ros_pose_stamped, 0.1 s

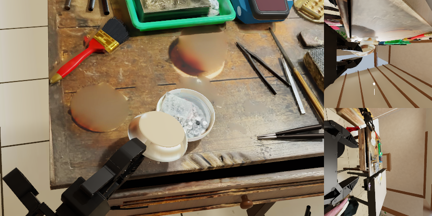R 265 -444 229, 89 37 -27, 38 -92 -1, 94. L 477 95 77, 88 -43 20, -18 8 98, 19. Camera 130 53 711, 57 3 -82, 25 -96 14
right_pose: {position: {x: 0.2648, y: -0.4437, z: 0.2288}, orientation: {x: -0.783, y: -0.152, z: -0.590, w: 0.123}}
right_gripper: {position: 0.0944}
left_pose: {position: {x: 0.4768, y: 0.0954, z: 0.0767}, orientation: {x: 0.537, y: 0.335, z: 0.411, w: 0.656}}
left_gripper: {position: 0.0185}

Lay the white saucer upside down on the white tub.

left_pose: {position: {x: 0.4744, y: 0.0970, z: 0.0614}, orientation: {x: 0.547, y: 0.342, z: 0.405, w: 0.648}}
left_gripper: {position: 0.0188}
